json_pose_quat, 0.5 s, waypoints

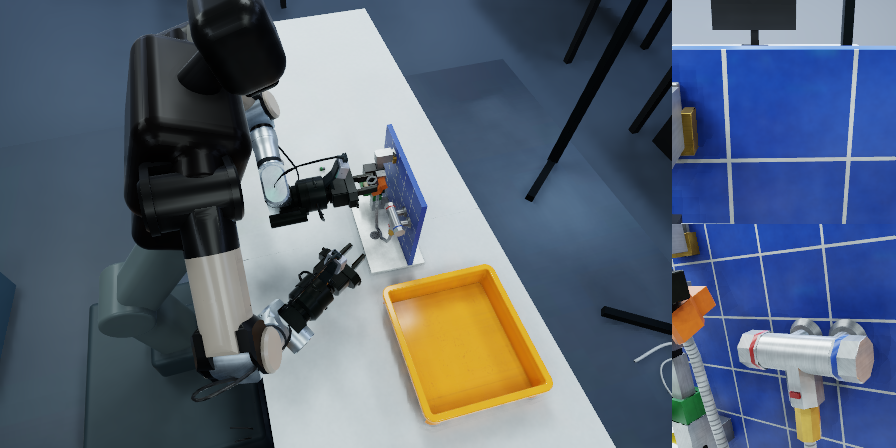R 290 -148 149, 83 55 8, 55 -82 -13, 30. L 380 13 211, 100 -5 7, -5 -100 -2, 27. Camera 92 -727 1114, 15 57 -81, 97 -26 0
{"right": {"position": [0.290, -0.148, 0.149], "rotation": [0.256, -0.662, -0.151, -0.688], "gripper": 0.030}, "left": {"position": [0.380, 0.013, 0.211], "rotation": [0.011, 0.680, -0.026, 0.732], "gripper": 0.027}}

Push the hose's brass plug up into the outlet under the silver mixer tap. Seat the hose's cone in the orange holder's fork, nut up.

{"right": {"position": [0.291, -0.148, 0.149]}, "left": {"position": [0.381, 0.012, 0.208], "rotation": [0.012, 0.680, -0.026, 0.733], "gripper": 0.000}}
